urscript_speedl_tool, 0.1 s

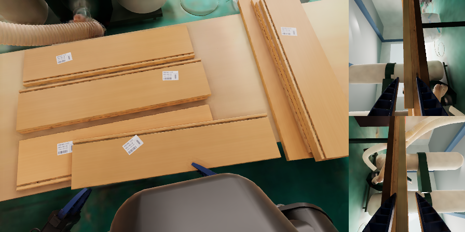R 69 672 75, -83 -1 56, 1 -100 -1, 36. L -281 677 -5, 54 1 84, 0 100 -1, 33. Camera 705, 0 94 35, 100 0 0

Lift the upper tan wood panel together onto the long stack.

speedl(in_tool([0.001, 0.004, 0.002, 0.00, 0.00, 0.00]), a=5) # right
rq_move(167) # right
speedl(in_tool([0.004, -0.001, 0.000, 0.00, 0.00, 0.00]), a=5) # left
rq_move(169) # left
